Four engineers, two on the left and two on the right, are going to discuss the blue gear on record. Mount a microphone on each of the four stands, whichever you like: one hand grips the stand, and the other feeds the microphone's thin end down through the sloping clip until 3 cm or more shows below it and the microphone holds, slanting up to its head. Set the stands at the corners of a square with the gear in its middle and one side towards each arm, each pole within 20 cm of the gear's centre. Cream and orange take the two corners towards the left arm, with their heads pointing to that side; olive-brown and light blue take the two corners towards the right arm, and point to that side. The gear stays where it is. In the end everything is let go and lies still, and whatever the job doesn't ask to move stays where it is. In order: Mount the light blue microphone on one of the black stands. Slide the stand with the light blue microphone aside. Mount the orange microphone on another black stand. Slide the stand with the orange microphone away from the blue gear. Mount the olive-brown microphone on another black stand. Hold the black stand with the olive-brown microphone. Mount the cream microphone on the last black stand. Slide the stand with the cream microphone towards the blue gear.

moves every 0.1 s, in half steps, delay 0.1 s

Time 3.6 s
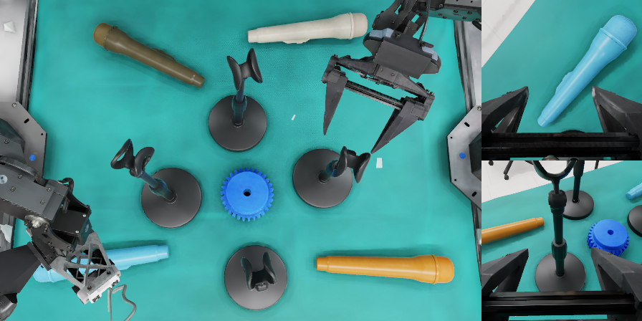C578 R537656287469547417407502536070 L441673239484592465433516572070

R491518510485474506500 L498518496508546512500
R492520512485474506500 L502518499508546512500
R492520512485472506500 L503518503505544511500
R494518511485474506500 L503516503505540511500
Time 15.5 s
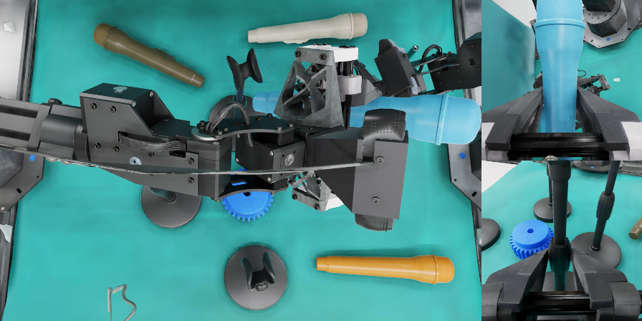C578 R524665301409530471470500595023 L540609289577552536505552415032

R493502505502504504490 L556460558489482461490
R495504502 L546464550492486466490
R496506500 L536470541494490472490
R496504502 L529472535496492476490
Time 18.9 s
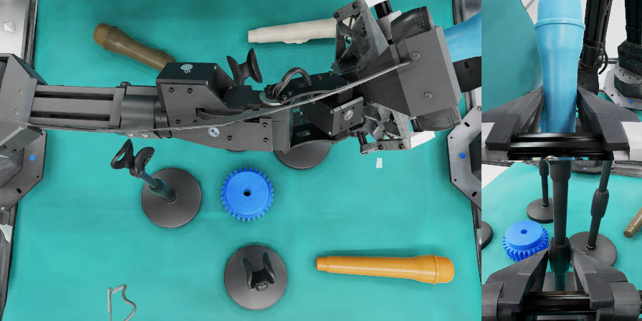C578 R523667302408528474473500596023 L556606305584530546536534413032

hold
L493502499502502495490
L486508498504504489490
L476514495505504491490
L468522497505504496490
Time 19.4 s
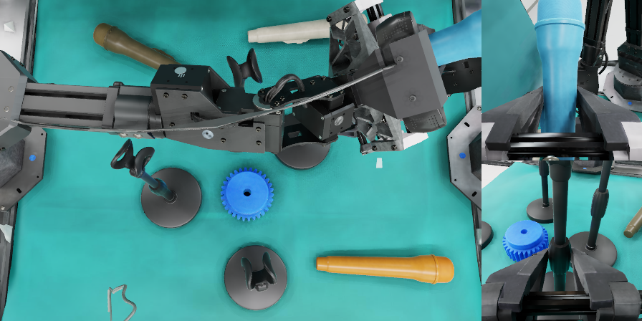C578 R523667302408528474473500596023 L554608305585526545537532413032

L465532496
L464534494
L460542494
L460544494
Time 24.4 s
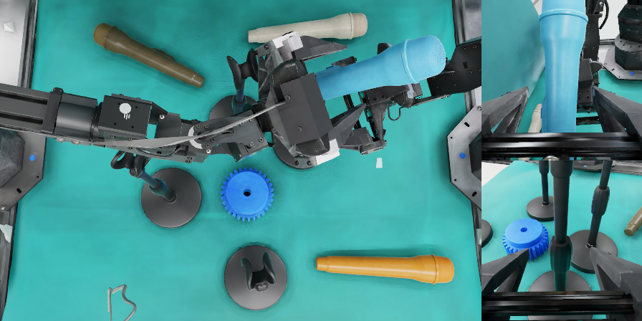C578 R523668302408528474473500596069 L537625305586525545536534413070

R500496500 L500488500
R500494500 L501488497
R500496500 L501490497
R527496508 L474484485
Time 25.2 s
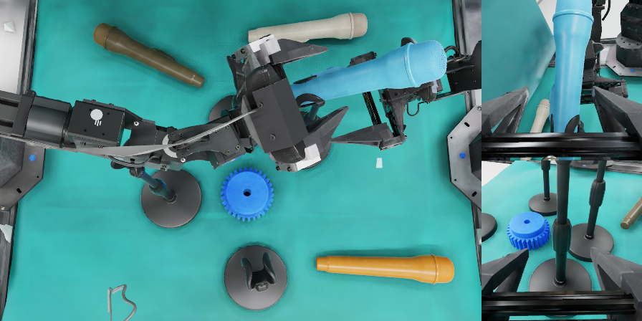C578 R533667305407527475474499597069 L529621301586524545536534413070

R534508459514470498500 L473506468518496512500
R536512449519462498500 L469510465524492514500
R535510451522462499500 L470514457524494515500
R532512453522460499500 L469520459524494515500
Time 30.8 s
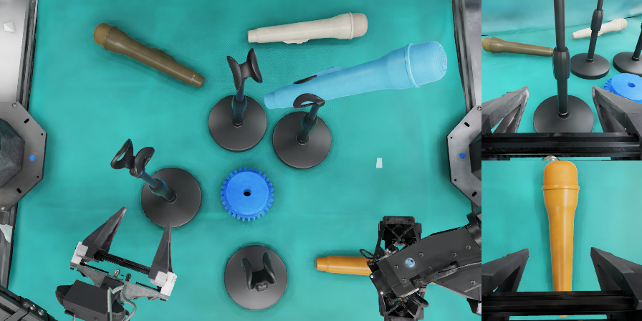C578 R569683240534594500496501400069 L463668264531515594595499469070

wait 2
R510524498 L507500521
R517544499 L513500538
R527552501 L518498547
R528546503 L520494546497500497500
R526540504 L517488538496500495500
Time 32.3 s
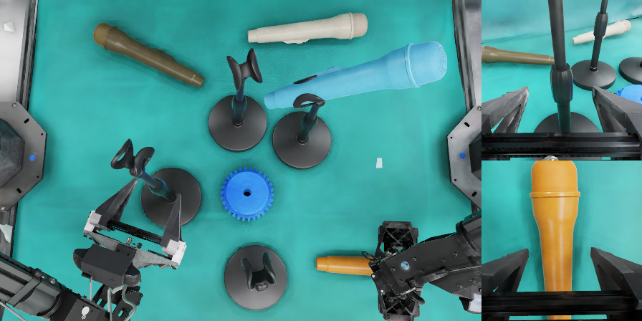C578 R573697239533594499495501400069 L467670277532514594594502467070

R516508506 L506488508496498495500
R514506507 L505488507496498495500
R514506507 L505488507496498495500
R514506507 L505488507496498495500
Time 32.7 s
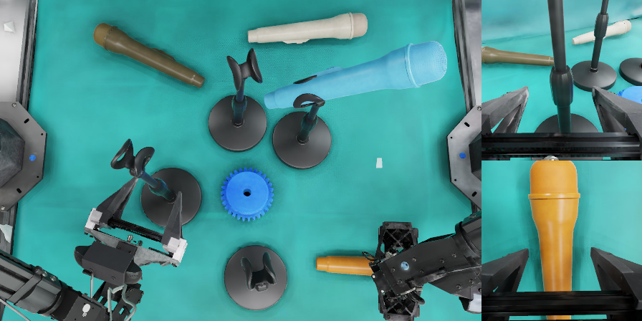C578 R573697238533594499495501400069 L467670277532514594595502468070

R514506507 L504492505
R509502505 L503496503
R505500502
R503500501
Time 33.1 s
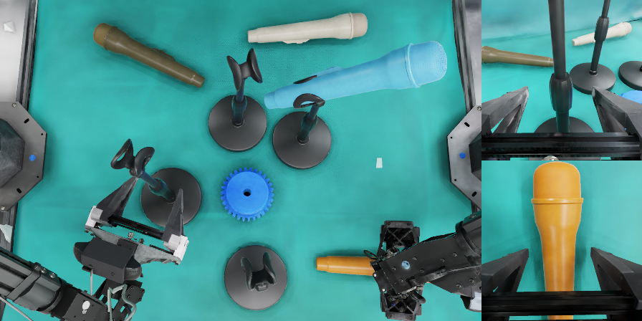C578 R574698239534594499495501400069 L467669278531515594595500468070

hold
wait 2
R501500502500500500460 L500498500500500500460
R501500502500500500460 L500498500500500500460
R499500498499500503460 L500498500500500500460
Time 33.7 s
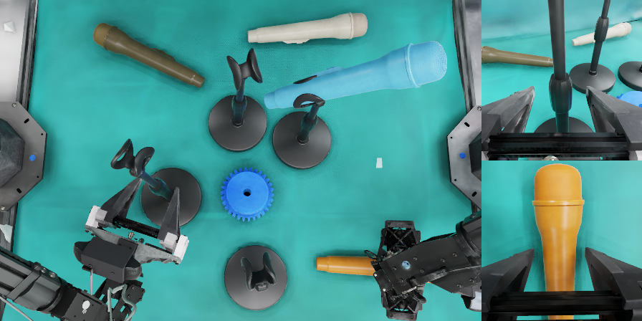C578 R575698239534594500496501400038 L468668278531515594595500468037

R500500500500500500463 L500500500500500500463
R499500498500500500468 L500500500500500500476
R497500499499500503468 L500502500500500500478
R500500500500500500468 L500500500500500500478
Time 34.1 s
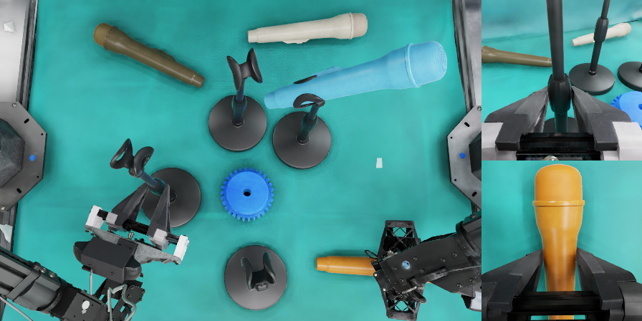C578 R575698239534594500496501400033 L468668278532515594595500468023

L500502500500500500478
R500470500
R500440500
R497434499
R472432482496512515490
R453434468493524525490
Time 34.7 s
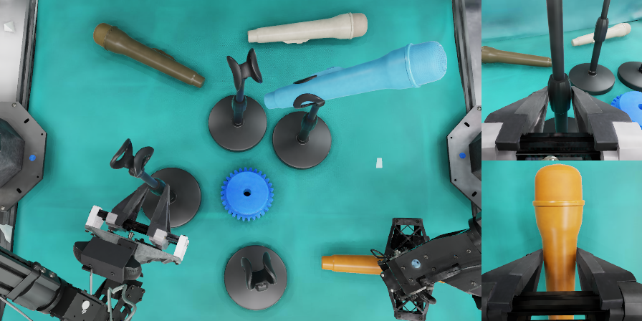C578 R575690240534594500494502400033 L468668278532515594595499468023

R459450472492520521490
R458448470491522524490
R448440466491528528490
R457450471493520523490
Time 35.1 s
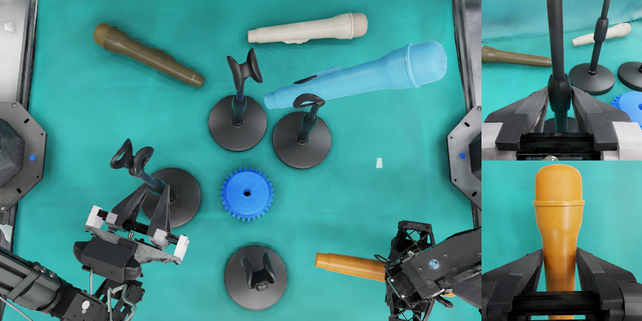C578 R570684236523597494480499402033 L468668278532515594595499468023

R457446471491520524490
R449436468491526528490
R457446473491520524490
R455442472489522525490
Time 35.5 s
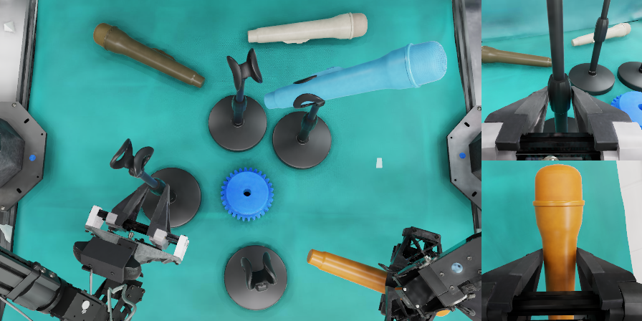C578 R562675231508599488466491406033 L468668278532515594595499468023

R448432471488528527490
R456440474490520522490
R454436475489520525490
R448430473488526527490
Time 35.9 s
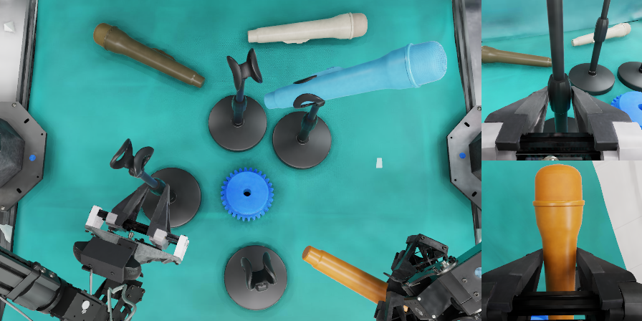C578 R556669228495599485455484412033 L468668278532515594595499468023

R455438476488520523490
R453434477486520524490
R444426477485526526490
R452434480487522525490
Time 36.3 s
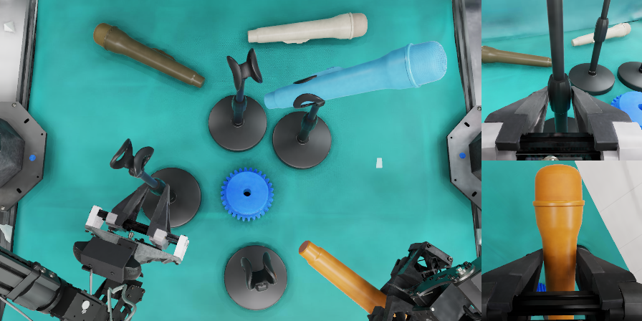C578 R548660225481596482445474421033 L468668278532515594595499468023

R451430478487522525490
R445422479484524527490
R450428481485520524490
R448426481485520524490
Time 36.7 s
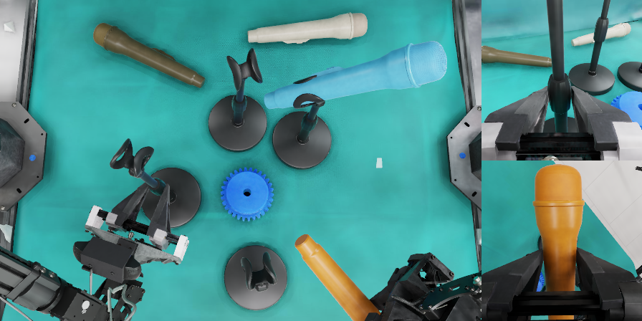C578 R541652223467592480439463430033 L468668278532515594595499468023

R441420480484524527490
R446426482483520525490
R442428482483520525490
R434424484481524526490
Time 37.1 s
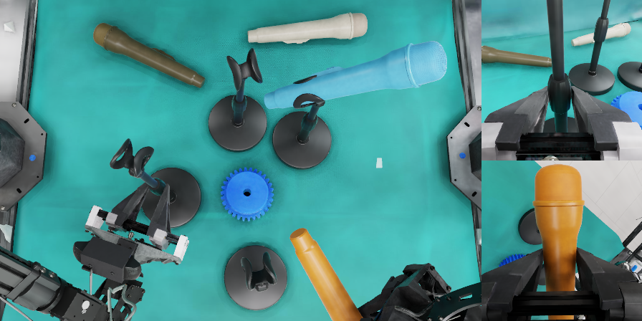C578 R532643221454586479436451441033 L468668278532515594595499468023

R441434485482520523490
R435438487482520523490
R426434491480524524490
R433440492482522523490
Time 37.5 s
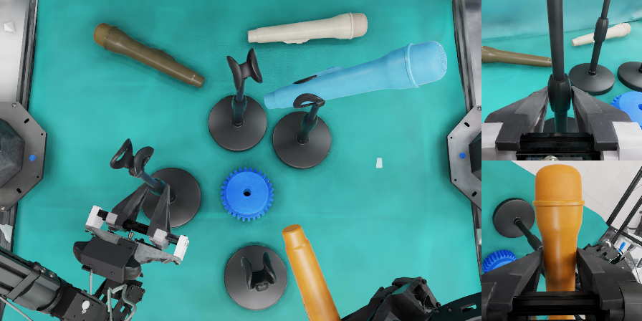C578 R524635219443579478435441453033 L468668278532515594595499468023

R427440498482522523490
R418442502478524525490
R423444504479522522490
R420446507479522522490
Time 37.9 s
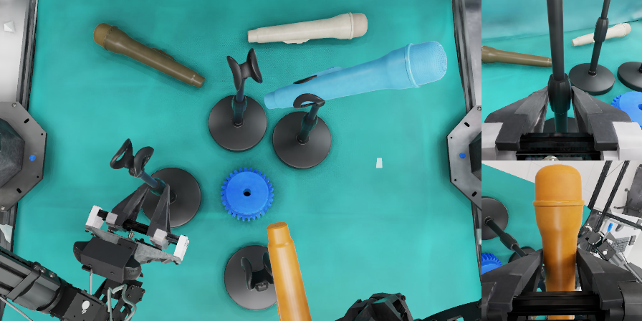C578 R514629218433571479437430467033 L468668278532515594595499468023

R414444508477524523490
R422448506479520522490
R419448510477520523490
R413446512474522525490
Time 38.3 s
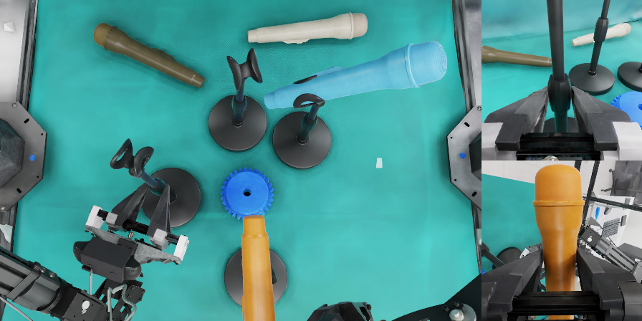C578 R502624219424562481441422482033 L468668278532515594595499468023

R421448513477520523490
R419446519477520523490
R413442521474520525490
R420444518476518524490
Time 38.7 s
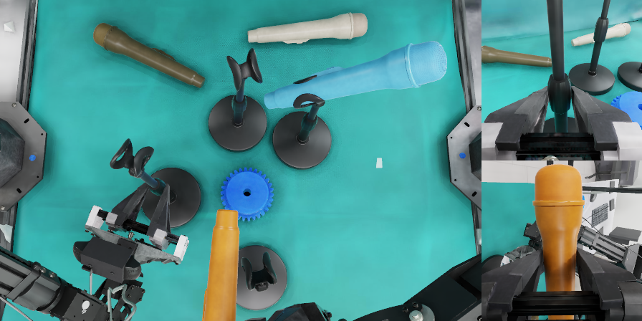C578 R487620221415551484448414501033 L468668278532515594595499468023

R421444524476518524490
R418440528474518525490
R424442527476516524490
R422440532474518525490
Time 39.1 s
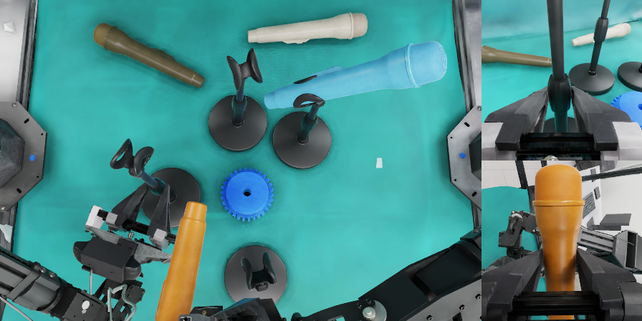C578 R475616225410541487457411517033 L468668278532515594595499468023

R421438535473518527490
R431438533476516524490
R432442539476516524490
R435440540474514525490
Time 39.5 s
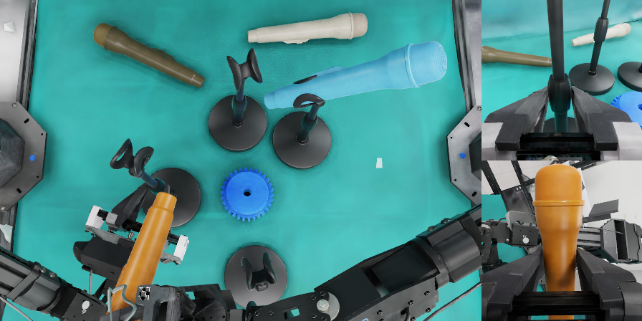C578 R463612229405530492469411533033 L468668278532515594595499468023

R438440538476514526490
R459446531485510520490
R468448527486508517490
R471448524486506517490
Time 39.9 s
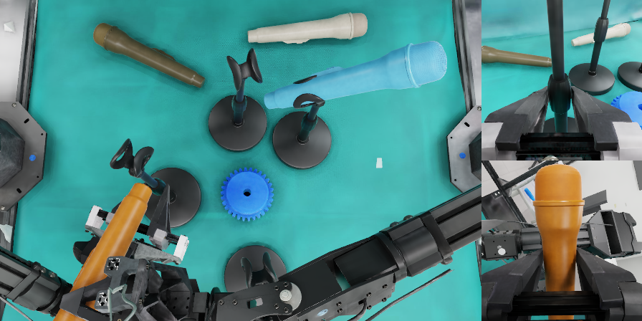C578 R455610234403523495478412543033 L468668278532515594595499468023

R470448526486506517490
R474448529488506516490
R479448527489506514490
R482448523489506514490
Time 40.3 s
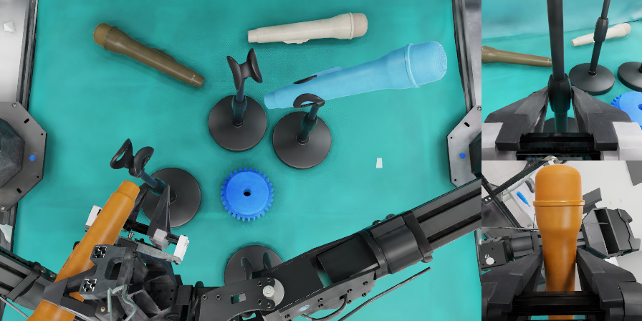C578 R451609236402519497482414548033 L468668278532515594595499468023

R484448523489506514490
R484448523489504516490
R485450524490504513490
R489452525492504512490
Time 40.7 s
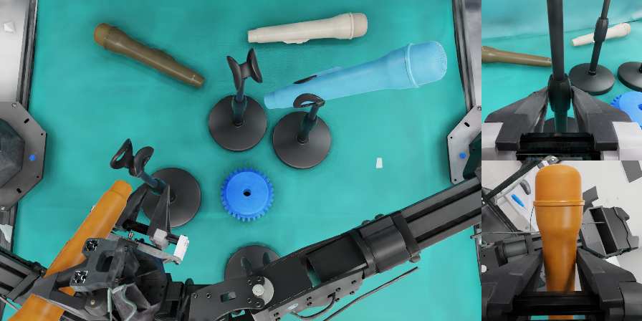C578 R449609237401516498485415551033 L468668278532515594595499468023

R496452519494504511490
R498452514496502511490
R499452513495502509490
R499454513495502509490
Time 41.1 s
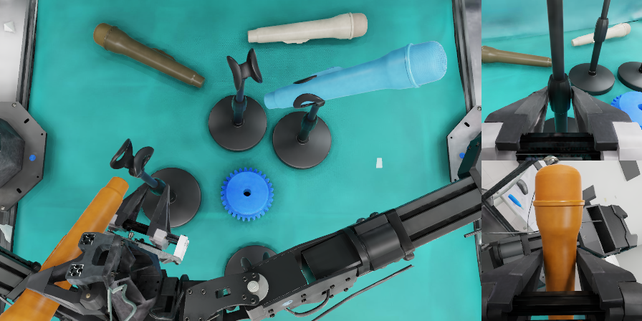C578 R448609238401515499486416552033 L468668278532515594595499468023

R499452513495502509490
R499462513497502508490
R502470510496500506490
R503478507
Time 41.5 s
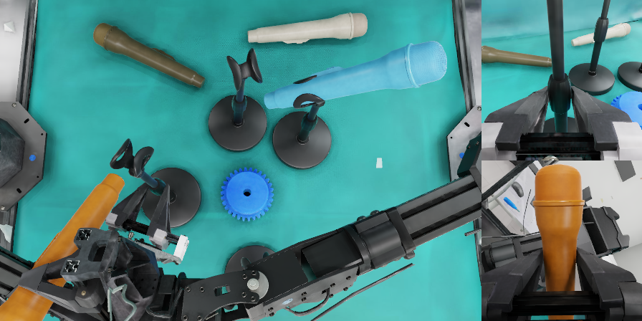C578 R448605239401513499489416553033 L468668278532515594595499468023

R505482502
R504482500
R504486500
R504488498
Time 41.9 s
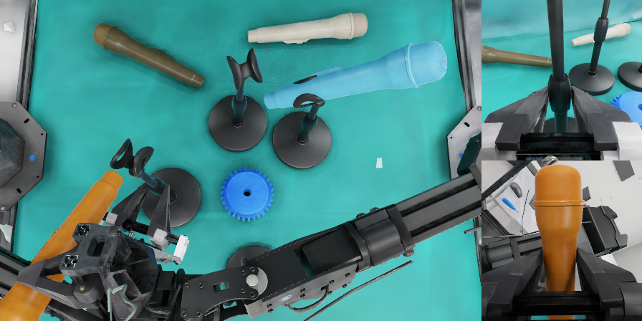C578 R448604240401512499490416554033 L468668278532515594595499468023

R504492498
hold
hold
hold
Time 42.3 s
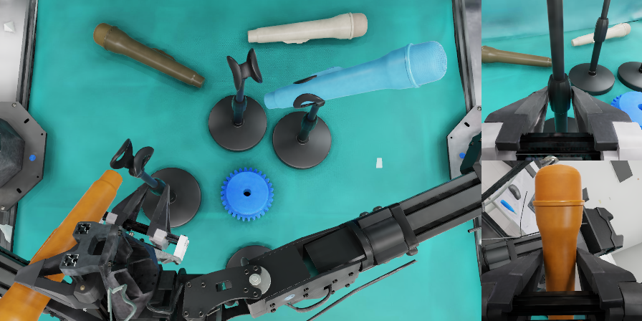C578 R448603240401511499490417554033 L468668278532515594595499468023

hold
R502506505
R507512510501502497490
R510522522
R513532534
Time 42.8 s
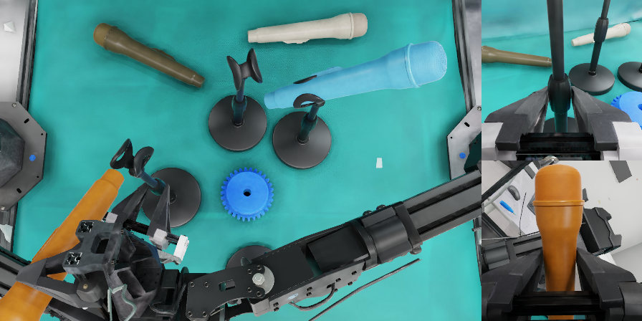C578 R449603241401511499490417555033 L468668278532515594595499468023

R514536546
R515536553
R518546560
R523554562
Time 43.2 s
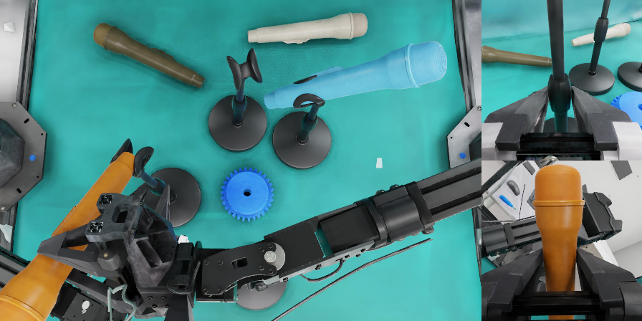C578 R452606247401511499491417556033 L468668278532515594595499468022

R524554564
R521552556507502497490
R517546547507502497490
R509534529507500497490
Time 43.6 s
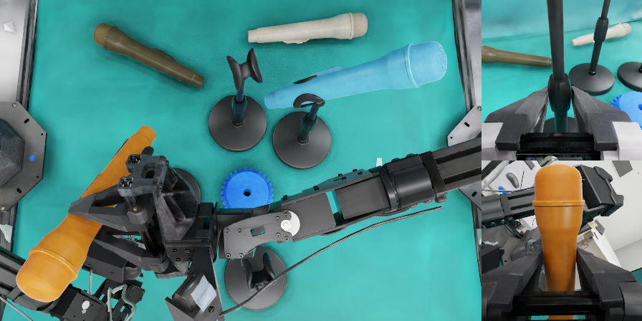C578 R456612257401511499491418556033 L468668278532515594595499468022

R508530527505500498490
R508530527
R507532532503504497490
R504532529505504496490
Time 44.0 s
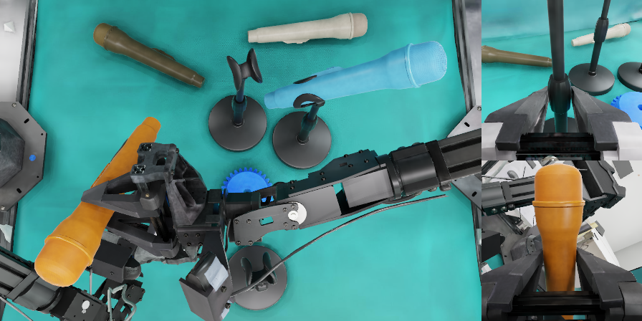C578 R458615260401511498490417555033 L468668278532515594595499468022

R505528526
R505528526
R504528529
R502528530
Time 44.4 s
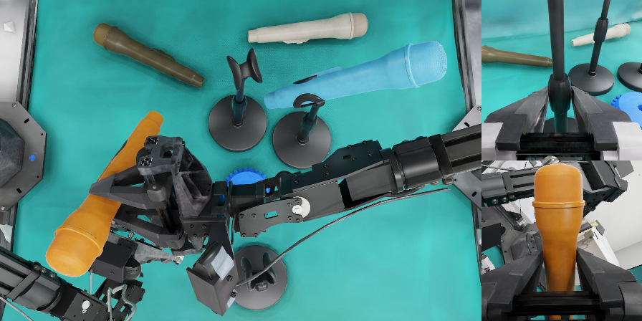C578 R459616262401511498490417555033 L468668278532515594595499468022

R501528526503504497490
R500526524503504497490
R498526521503504497490
R496526521503506497490
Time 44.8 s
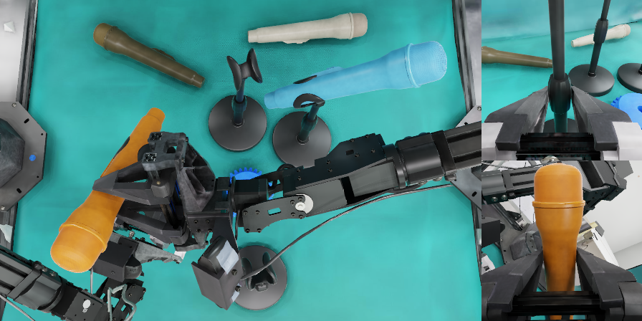C578 R460616263401510497490417554033 L468668278532515594595499468022

R496526521501506497490
R496524521503506497490
R497518517
R496518506
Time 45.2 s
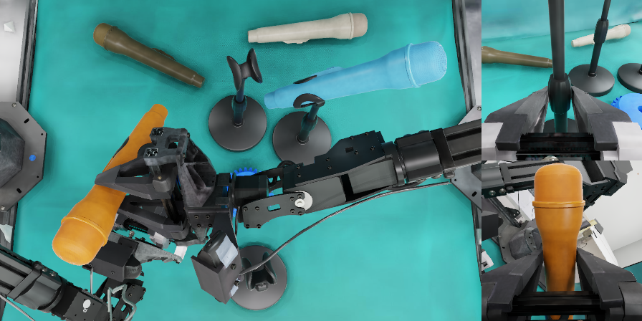C578 R460617265401511499490416554033 L468668278531515594595499468022

R497514503
R497512503
R496512502
R498510501
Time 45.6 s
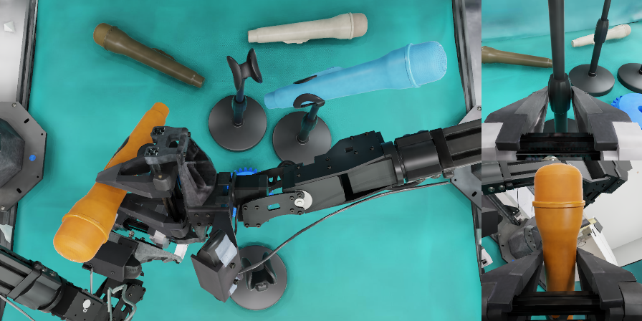C578 R460618265401511500491416554033 L468668278531515594595499469022

R498506501
hold
hold
hold
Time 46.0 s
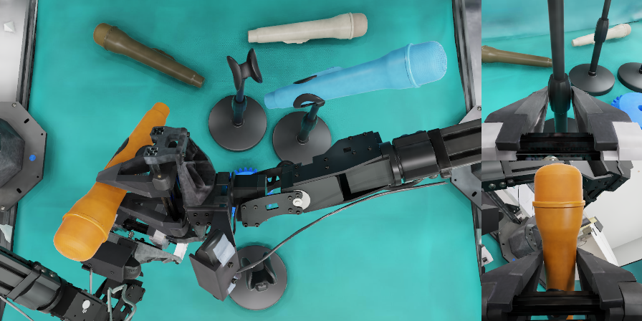C578 R459619266401512500490416554033 L468668278531515594595499469022

hold
R499500498498498501538
R499498498498500501538
R501498497500500500532
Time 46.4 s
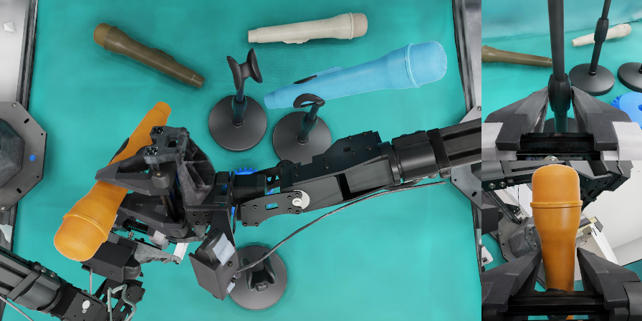C578 R459619267401511501491416554058 L468668278531515594595499468022

R501500493500498500512
R501500488
R501500493
R501500493
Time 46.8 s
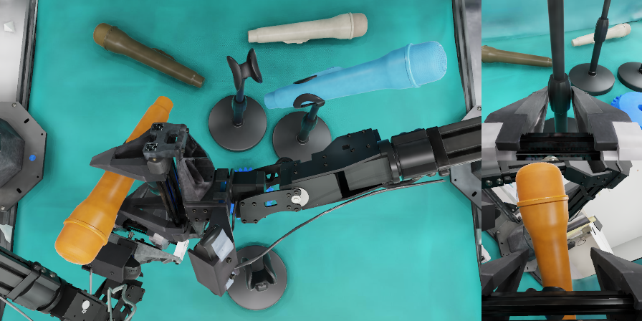C578 R459619267401511501491416554069 L468668278531515594595499468022

R502502495
R531496495
R561492495
R583476494
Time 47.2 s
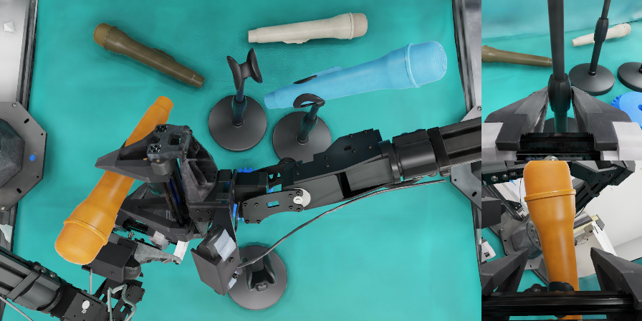C578 R463622267401514501489417554069 L468668278531515594595499468022

R563468494
R556456497 L500486500
R560448502 L500476500
R551448501 L500474500
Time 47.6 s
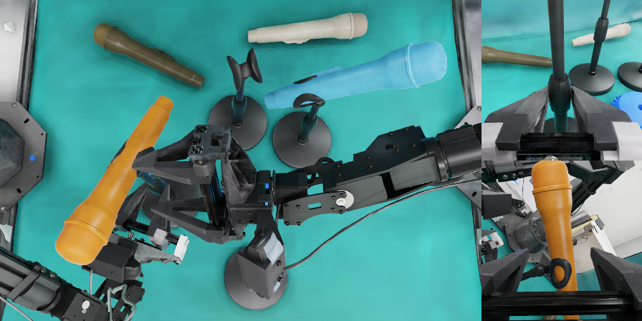C578 R473617267401513500490416553069 L468668278532515594595500468022

R555446500 L506478489498512496490
R561450499 L513480479497526493490
R552454499 L513480479497526493490
R554450498 L513478475497530493490
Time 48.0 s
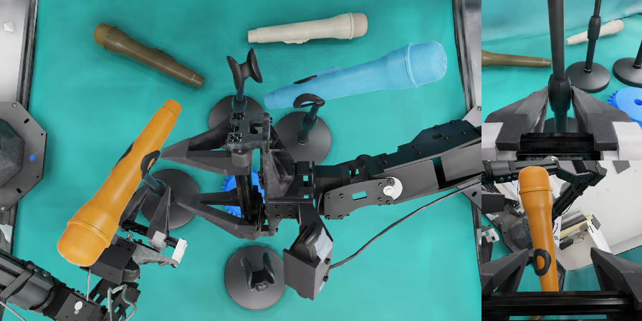C578 R482608267401511501491416553069 L469668276540517590591502459022

R558452498 L515478476499532492490
R549458498 L513480479499528494490
R529478496 L515480474499530492490
R512496497 L517480470497536493490
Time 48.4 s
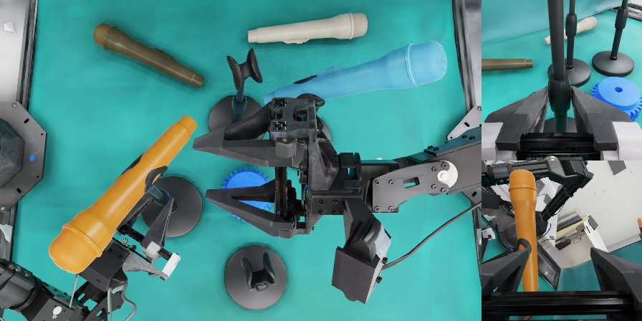C578 R490601268401511501491416554069 L471668273555517582583502444022

R505500496 L520482465497542493490
R503500497 L520482461497544493490
R503500497 L520482461496544491490
R503498497 L520480461496544491490
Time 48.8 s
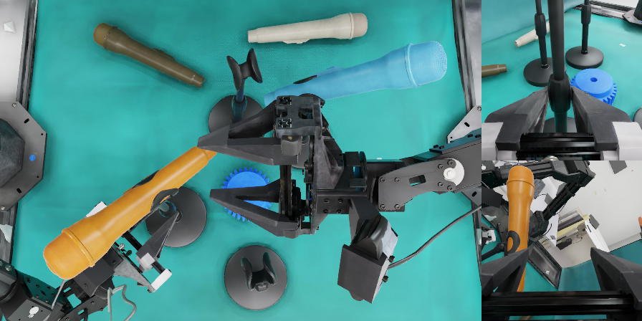C578 R490601268401511501491416554069 L475668267573517566567502425022

R503502497 L517482460495544493490
L516480458495544493490
L515482454495544493490
L514482452495542493490
